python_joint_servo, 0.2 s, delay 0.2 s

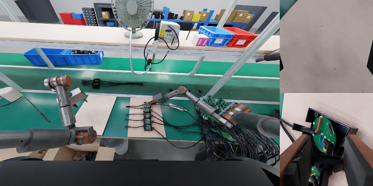R joints -56 62 55 -69 81 63 4, 645 -138 45, 8 71 -70, 30 -69 -66, 24. L joints -113 -107 75 -120 23 121 -24, 571 447 125, 26 0 -97, 59 -79 16, 72. Torso joints 547. Base. Head 0 49. Camera 150 0 720, 67 -3 -74, 0 -100 4
right.servo_j([-0.970, 1.085, 0.960, -1.206, 1.418, 1.096, 0.064])
right.gripper.move(0.024)
left.servo_j([-1.977, -1.859, 1.313, -2.096, 0.401, 2.119, -0.422])
left.gripper.move(0.072)
torso.move(0.547)
base.move(0.000, 0.000, 0.000)
head.move(0.000, 0.851)

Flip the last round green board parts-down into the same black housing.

right.servo_j([-1.149, 1.074, 1.086, -1.233, 1.601, 0.974, -0.825])
right.gripper.move(0.018)
base.move(0.000, 0.000, 0.001)
